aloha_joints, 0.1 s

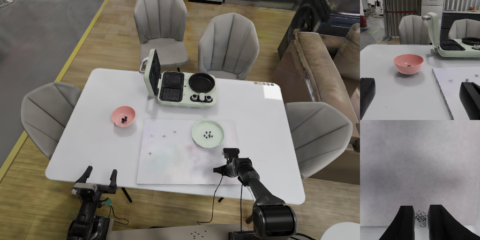R joints 7 86 -43 1 36 2, 281 -246 67, 23 4 -97, 9 -100 -2, 12. L joints -5 -2 3 3 6 -3, 183 288 193, 100 -3 -7, -3 -100 -2, 84. Camera -99 -29 1029, 56 3 -83, 9 -100 3
[-0.089, -0.028, 0.053, 0.049, 0.112, -0.044, 1.00, 0.114, 1.498, -0.747, 0.023, 0.637, 0.038, 0.14]

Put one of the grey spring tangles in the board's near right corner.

[-0.089, -0.028, 0.053, 0.049, 0.112, -0.044, 1.00, -0.001, 1.512, -0.672, 0.033, 0.508, -0.026, 0.09]
